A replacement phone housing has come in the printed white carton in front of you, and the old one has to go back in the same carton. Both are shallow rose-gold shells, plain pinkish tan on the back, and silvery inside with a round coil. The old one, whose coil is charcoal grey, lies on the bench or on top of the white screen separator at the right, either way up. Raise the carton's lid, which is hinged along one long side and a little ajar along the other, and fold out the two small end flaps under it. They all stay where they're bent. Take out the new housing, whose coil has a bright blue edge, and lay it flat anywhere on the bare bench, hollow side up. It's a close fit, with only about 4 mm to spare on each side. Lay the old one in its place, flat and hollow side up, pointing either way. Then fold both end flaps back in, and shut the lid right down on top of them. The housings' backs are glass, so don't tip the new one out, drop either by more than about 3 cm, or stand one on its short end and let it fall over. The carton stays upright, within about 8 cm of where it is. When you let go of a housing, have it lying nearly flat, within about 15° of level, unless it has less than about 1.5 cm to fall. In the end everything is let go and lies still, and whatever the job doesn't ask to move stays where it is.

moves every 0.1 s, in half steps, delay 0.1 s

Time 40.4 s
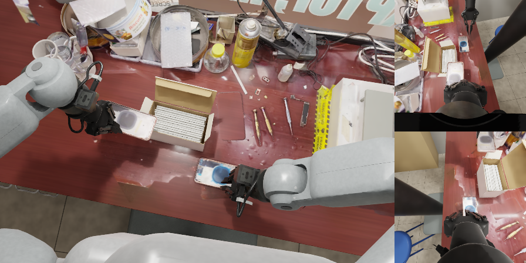C575 R514748278463592508522501598013e604609275 L447730311533594490470500405002e361654258

L576502510500496500499
L574502510500496500499e535522552
L572502510498496500499e535514554
L572502512500496500499
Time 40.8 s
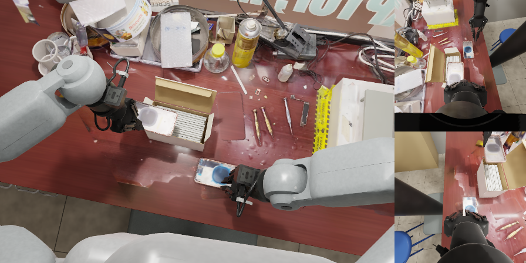C575 R514748278463592508522501597013e604609275 L462730313533594491473500404002e369661267

L572504512500496500499
L564512507500496500499
L554518507e560582499
L544518504498496500499e569602479
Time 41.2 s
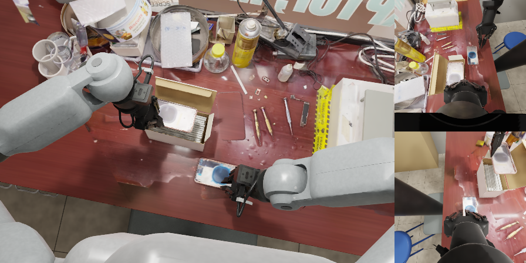C575 R514748278463592508522501597013e604609275 L475731316532594492476500403002e377668274

L530508499498496496499
L512514499
L502522500
L502524498e492486508
